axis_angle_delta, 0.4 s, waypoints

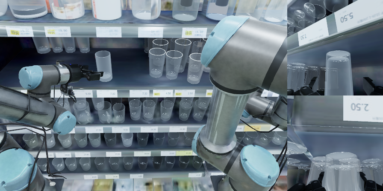R 495 -419 54, 90 7 -43, -7 100 0, 63. L 451 193 74, 76 -53 -37, 57 82 0, 87. Camera -339 7 557, 78 -4 -62, -3 -100 2

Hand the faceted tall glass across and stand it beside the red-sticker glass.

right position: -10.4 2.3 0.3; rotation: 0.00 -0.01 1.00 25.1; gripper: 2.3
left position: 0.0 0.0 0.0; rotation: 0.17 0.97 0.18 0.1; gripper: 8.8
